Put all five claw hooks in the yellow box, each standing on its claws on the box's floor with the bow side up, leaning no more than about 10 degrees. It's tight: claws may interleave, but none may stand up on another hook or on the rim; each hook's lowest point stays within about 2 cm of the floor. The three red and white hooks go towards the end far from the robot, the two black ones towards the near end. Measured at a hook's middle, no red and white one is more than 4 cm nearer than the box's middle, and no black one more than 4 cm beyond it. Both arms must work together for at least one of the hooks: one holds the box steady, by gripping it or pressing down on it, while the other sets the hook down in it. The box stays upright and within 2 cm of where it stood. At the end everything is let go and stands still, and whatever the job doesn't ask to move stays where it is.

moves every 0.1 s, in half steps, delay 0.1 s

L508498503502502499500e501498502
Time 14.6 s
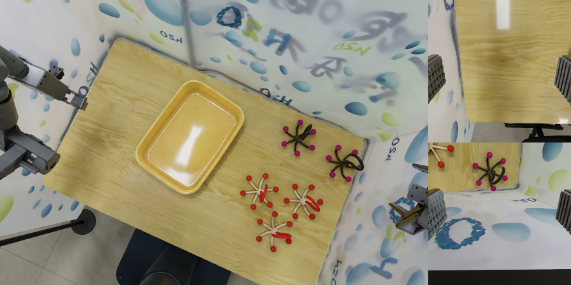C580 R601646251510595529539469587082e524546216 L402686307501600499593499463083e383664274

R498496505 L526494511506508498500e507494506
R498496505 L552490521508516494500e513490510
R500498504 L579486528512524493500e520486516
R500498504 L604480530516530491500e524480520
R497496503 L628474526519534488500e530476524
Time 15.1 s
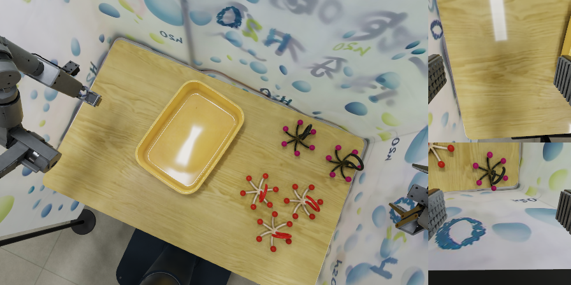C580 R601646251510595529539469587082e524546216 L415684312506600507587498451082e385662276

L650470517521540487500e534472525
L666468502520546485500e539466527
L677468482518548486500e542462528
L681470461518550486500e545458529
L681476439516552487500e546456526
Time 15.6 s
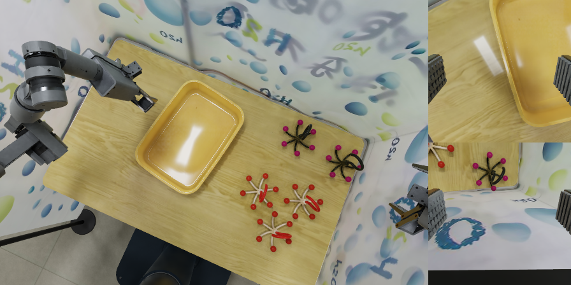C580 R601646251510595529539469587082e524546216 L460677312526595518560498420082e395653283

L675484420514552487500e548452526
L661494402512552488500e549450523
L642506390509550490500e547450519
L625516384506546493500e548446517
L604526382504542494500e549444514
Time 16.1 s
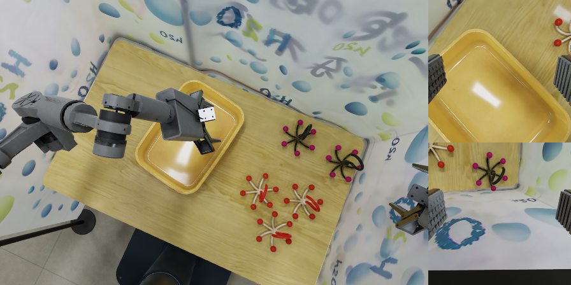C580 R601646251510595529539469587082e524546216 L505676286545589508516501401082e407641289

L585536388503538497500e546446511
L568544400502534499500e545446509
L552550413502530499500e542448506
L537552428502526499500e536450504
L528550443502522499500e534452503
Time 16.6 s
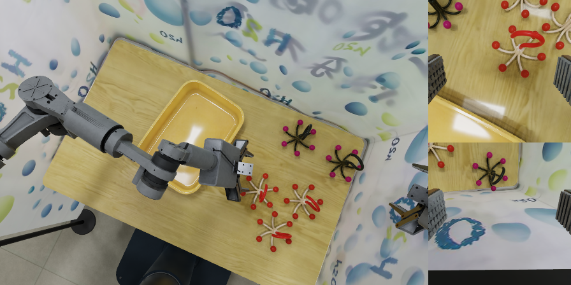C580 R601646251510595529539469587082e524546216 L526687257549587492484500401082e419627291

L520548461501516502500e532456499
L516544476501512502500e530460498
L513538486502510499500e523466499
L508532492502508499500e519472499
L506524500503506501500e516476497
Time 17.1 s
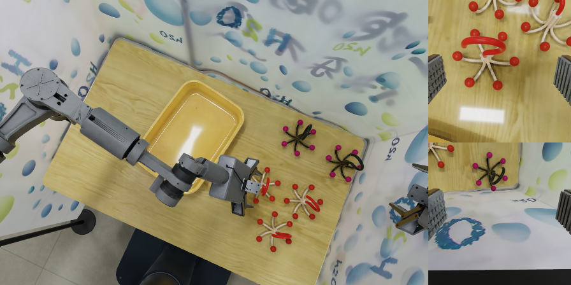C580 R601646251510595529539469587082e524546216 L531699247548586485472498404082e426617291

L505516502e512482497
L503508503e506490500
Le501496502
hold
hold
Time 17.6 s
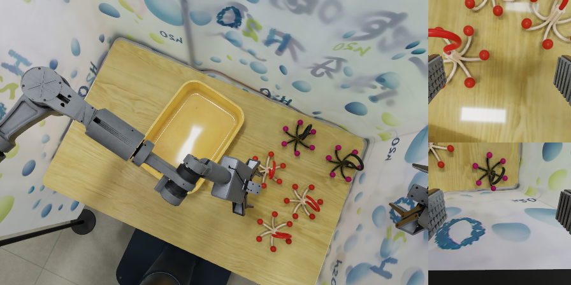C580 R601646251510595529539469587082e524546216 L532702247547587484470499405082e429614291

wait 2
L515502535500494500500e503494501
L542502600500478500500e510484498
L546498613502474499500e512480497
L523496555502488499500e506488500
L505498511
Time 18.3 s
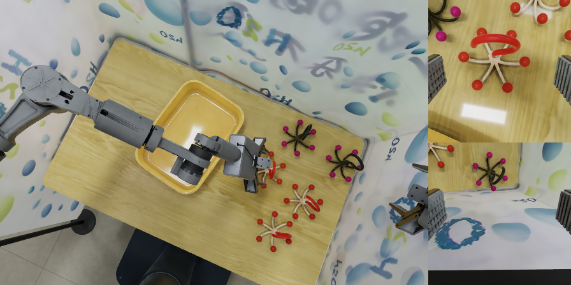C580 R601646251510595529539469587082e524546216 L539703264549587491483499401082e430611290

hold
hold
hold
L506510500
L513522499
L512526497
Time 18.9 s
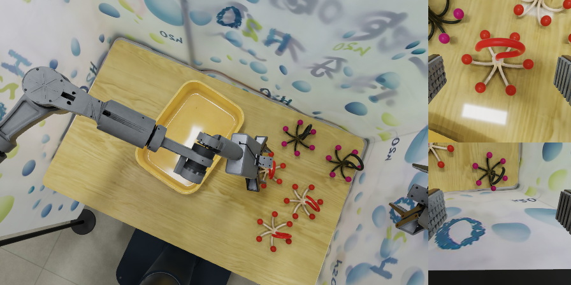C580 R601646251510595529539469587082e524546216 L540703265549587491483500401082e431612289

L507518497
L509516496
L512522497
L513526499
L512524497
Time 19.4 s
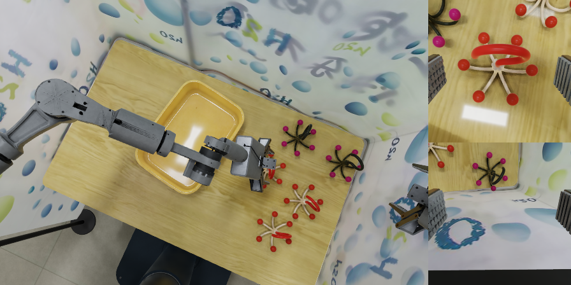C580 R601646251510595529539469587082e524546216 L544709264549587491483500401082e434615286

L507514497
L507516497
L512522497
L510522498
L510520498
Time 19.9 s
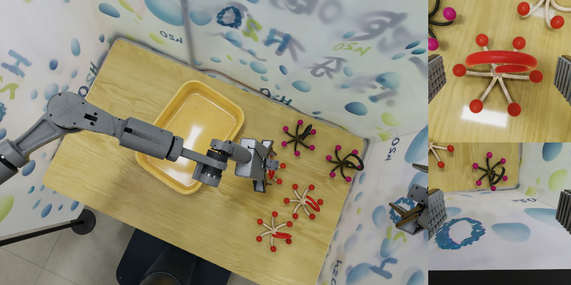C580 R601646251510595529539469587082e524546216 L546714264549587491483500401082e437618282

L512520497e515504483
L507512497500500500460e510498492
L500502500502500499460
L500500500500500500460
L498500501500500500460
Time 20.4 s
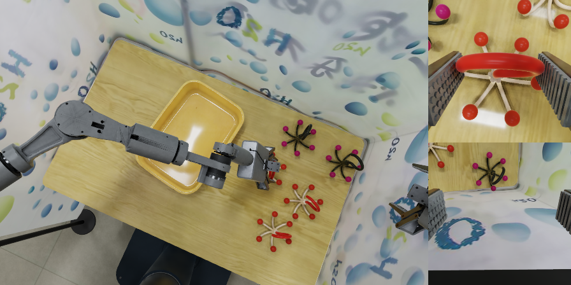C580 R601646251510595529539469587082e524546216 L548718263549587491483500401059e439620279

L500500500500500500460
L500500500500500500460
L502488499
L498476501
L501472502
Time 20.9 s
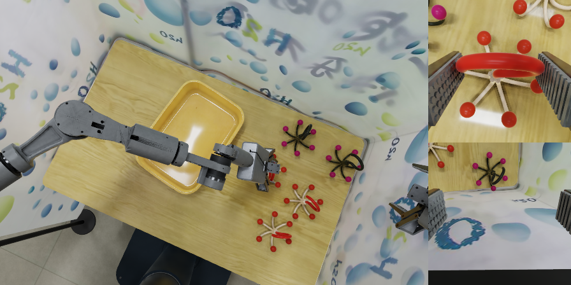C580 R601646251510595529539469587082e524546216 L548717261549587491482499402059e439619279

L501472502
L502472499
L503472501
L501472502
L501470502
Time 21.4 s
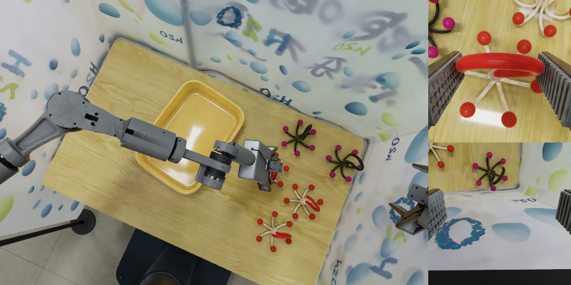C580 R601646251510595529539469587082e524546216 L548709262549587491482500402059e439614282

L502472499
L502472499
L500472500e503470507
L501472502e503470507
L502472504
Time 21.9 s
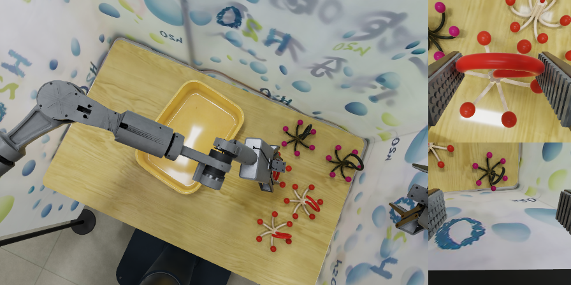C580 R601646251510595529539469587082e524546216 L548702262549587491483499402059e439609284

L501470502
L500470500
L500472500
L502472499
L503470501
